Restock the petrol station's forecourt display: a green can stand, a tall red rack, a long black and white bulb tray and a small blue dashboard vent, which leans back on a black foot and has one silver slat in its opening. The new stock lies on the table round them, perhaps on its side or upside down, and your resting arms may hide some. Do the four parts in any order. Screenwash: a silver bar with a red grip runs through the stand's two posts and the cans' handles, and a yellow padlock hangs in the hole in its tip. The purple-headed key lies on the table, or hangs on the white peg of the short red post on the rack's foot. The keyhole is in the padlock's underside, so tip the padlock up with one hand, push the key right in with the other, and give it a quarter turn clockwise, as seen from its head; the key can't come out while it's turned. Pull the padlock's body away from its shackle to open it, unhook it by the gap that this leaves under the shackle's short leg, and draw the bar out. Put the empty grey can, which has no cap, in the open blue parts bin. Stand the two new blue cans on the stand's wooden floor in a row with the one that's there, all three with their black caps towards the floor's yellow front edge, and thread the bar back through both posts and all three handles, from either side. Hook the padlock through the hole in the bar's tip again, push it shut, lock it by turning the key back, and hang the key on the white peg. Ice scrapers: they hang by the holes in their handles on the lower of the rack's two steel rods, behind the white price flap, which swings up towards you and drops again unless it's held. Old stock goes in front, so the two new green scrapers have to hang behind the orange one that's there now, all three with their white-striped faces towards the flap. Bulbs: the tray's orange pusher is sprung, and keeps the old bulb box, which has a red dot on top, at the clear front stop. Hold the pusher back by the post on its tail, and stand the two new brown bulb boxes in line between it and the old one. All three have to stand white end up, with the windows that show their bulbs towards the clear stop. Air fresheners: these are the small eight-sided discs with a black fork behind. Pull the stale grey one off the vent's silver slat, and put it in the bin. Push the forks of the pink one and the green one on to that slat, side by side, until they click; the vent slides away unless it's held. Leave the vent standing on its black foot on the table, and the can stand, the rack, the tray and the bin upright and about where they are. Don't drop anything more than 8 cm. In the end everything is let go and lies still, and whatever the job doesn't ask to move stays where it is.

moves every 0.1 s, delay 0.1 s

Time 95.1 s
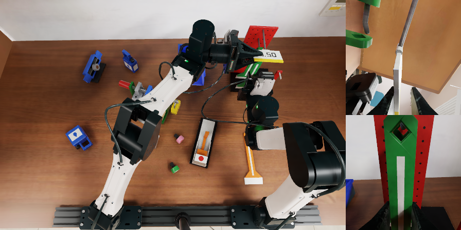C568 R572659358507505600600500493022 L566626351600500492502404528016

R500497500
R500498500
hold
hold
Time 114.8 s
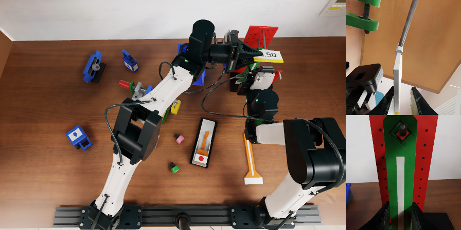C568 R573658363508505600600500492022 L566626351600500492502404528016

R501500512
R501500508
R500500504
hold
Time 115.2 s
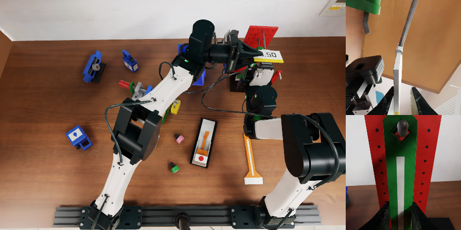C568 R573658366508505600600501492022 L566626351600500492502404528016

hold
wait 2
R500500500500499499524
R500500500501499499524
R501500500501500499515
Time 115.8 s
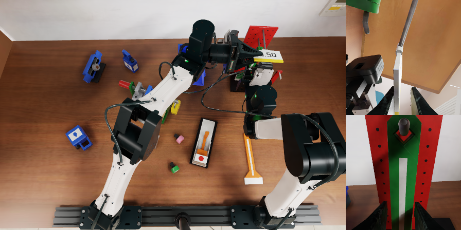C568 R572659366507505600600501493037 L566626351600500492502404528016

R502498500
R503495500
R503495500
R498494482501501500500
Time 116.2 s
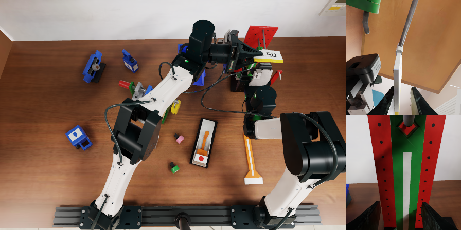C568 R572660367507505600600500493044 L566626351600500492502404528016

R494493464500501501500
R492501443492501502500
R492502434487501503500
R492509432477499504500
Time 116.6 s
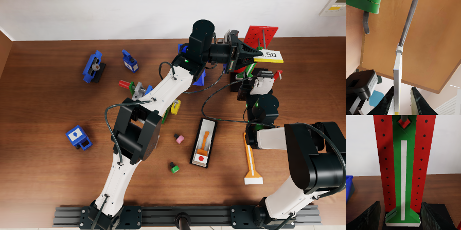C568 R572661355507512599600499493044 L566626351600500492502404528016

R493515432470498504500
R498506440469499505505
R501497450471500505505
R500496456471500505505
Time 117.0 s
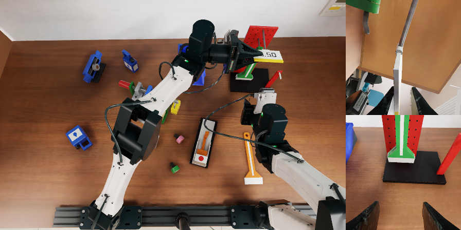C568 R572669331506554584600496495048 L566626351600500492502404528016

R499494460472499505500
R498502457468498504500
R498511454465497504500
R497511455465497504506
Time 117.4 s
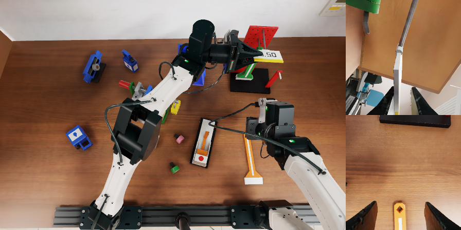C568 R573673313504585552600496497051 L566626351600500492502404528016

R498514453464497503506
R498518457467497503500
R498522462470497503500
R498522478482498502500
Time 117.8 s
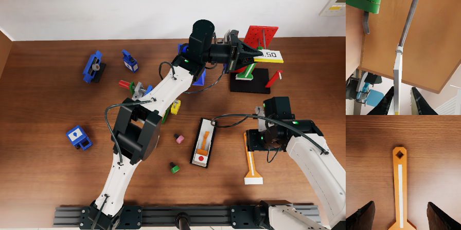C568 R573679296502599510600498500057 L566626351600500492502404528016

R498518493494499501500
R499510499
R499508494
R499508489496500501500
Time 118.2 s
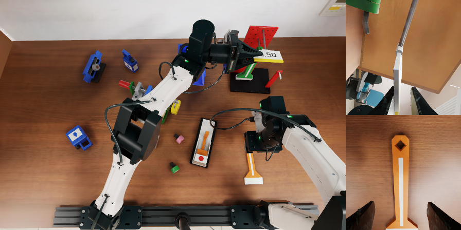C568 R573683295501600503600499502057 L566626351600500492502404528016

R499507489496500501500
R499507489497500500500
R499507490497499500500
R499505491
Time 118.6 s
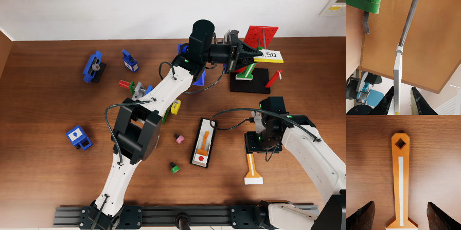C568 R573683294500600501600500501057 L566626351600500492502404528016

R499502495
R499501497
R499501498
hold
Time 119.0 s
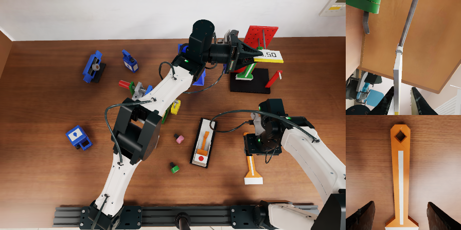C568 R573685293500600500600500502057 L566626351600500492502404528016

hold
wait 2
R500509500501500500494
R499520500501499500494
R499523498
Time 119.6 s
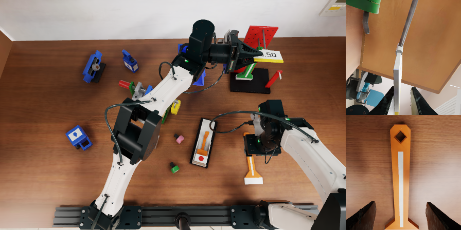C568 R573686293500600501600500502053 L566626351600500492502404528016

R499523496
R499521496
R499519497
R499513497
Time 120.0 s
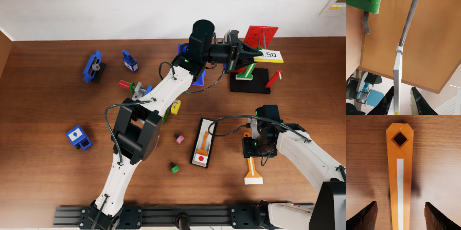C568 R573693293500600502600500502051 L566626351600500492502404528016

R499507497
R499504498
R499503499
R499503499
R499503499
R499502500
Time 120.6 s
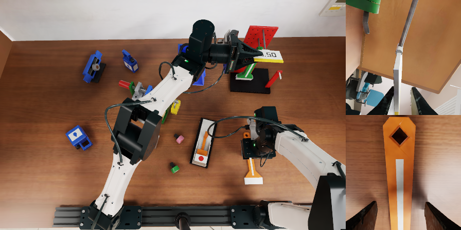C568 R573695292500600501600500502051 L566626351600500492502404528016

R499502500
hold
hold
R500501500500499500460
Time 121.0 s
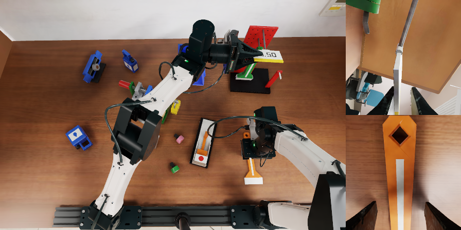C568 R573695292500600500600500502051 L566626351600500492502404528016

R500501500500499500460
R500501499499500500480
R501501499499500500489
R501501499499500500489
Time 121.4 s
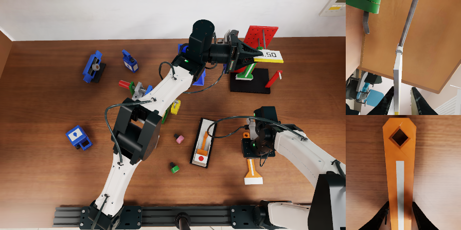C568 R573695293500600501600500503022 L566626351600500492502404528016

R501501499499500500489
R501475504502500499490
R501450509505500499490
R501438532521502498490
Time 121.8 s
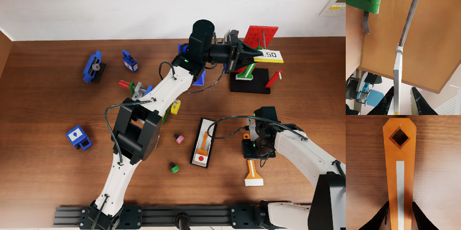C568 R573694290500600496600500503022 L566626351600500492502404528016

R501437559539503497490
R501449561544505497490
R502457556544507498490
R503464548541507499490
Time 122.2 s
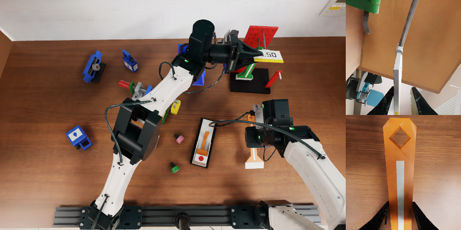C568 R571677307500594535600499503022 L566626351600500492502404528016

R504469542539508499490
R504471544538508499490
R505474544537508500490
R506475544537507499490
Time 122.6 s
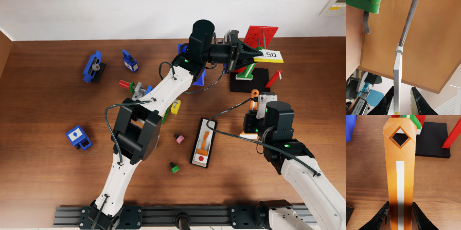C568 R570666326502563578600498499022 L566626351600500492502404528016

R506480542535507498490
R508481544531507498490
R512480549528507498490
R512489546520505498490
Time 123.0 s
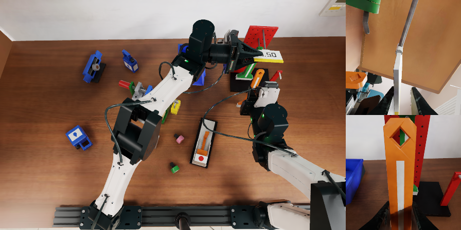C568 R570657343505521598600500495022 L566626351600500492502404528016

R511489545516503499490
R509490533511502499490
R507494523508501499490
R505492514506501500490
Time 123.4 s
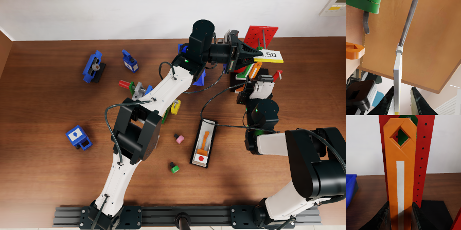C568 R571660354507508599600499493022 L566626351600500492502404528016

R506488511505501500490
R506482510505501501490
R506480510506501501490
R506480510506501501490
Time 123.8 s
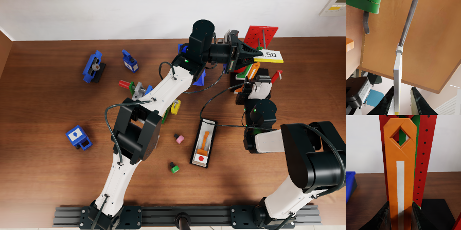C568 R571662355507509599600499493022 L566626351600500492502404528016

R506481509506501501490
R505485506505501501490
R503490503503501501490
R501493502
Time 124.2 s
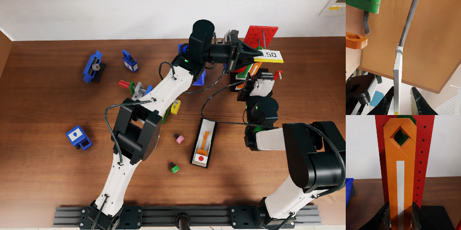C568 R572659357507505600600499493022 L566626351600500492502404528016

R501494501
R501496500
R501496500
R501497500
R501496500
R501497500
R500497500
R500497500
R500497500
R500498500
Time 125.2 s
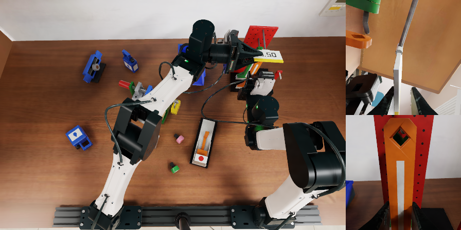C568 R572658358508504600600500492022 L566626351600500492502404528016

hold
hold
hold
R501498500499499500490
R502497501
